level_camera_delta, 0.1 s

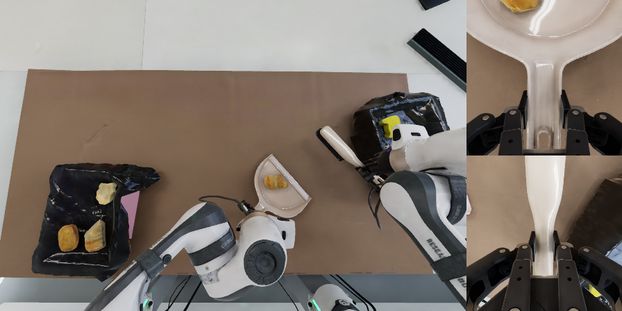R 439 632 54, 2 100 -2, 75 0 66, 24. L 84 674 -100, 8 99 7, 66 0 -75, 36. Camera 761, 2 99 14, 100 -2 0

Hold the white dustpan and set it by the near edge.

R500498498500500500477 L500500500500500500464
